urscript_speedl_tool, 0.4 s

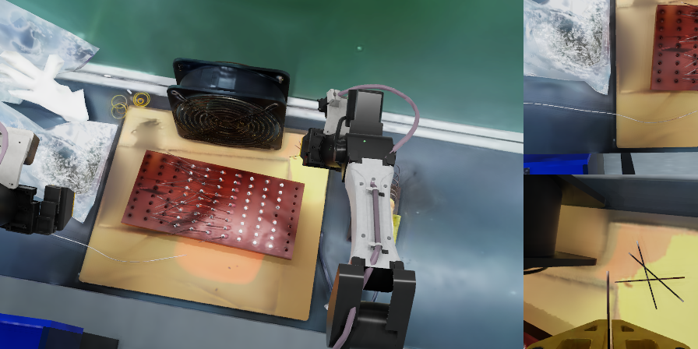R 91 1005 395, -40 83 38, 91 42 2, 1. L -336 795 242, 7 90 44, 98 1 -18, 94. Camera 1102, 0 95 32, 100 0 0

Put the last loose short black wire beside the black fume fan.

speedl(in_tool([-0.007, 0.027, 0.056, -0.03, 0.03, 0.16]), a=5) # right
rq_move(255) # right
speedl(in_tool([0.000, 0.000, 0.000, 0.00, 0.00, 0.00]), a=5) # left
rq_move(0) # left
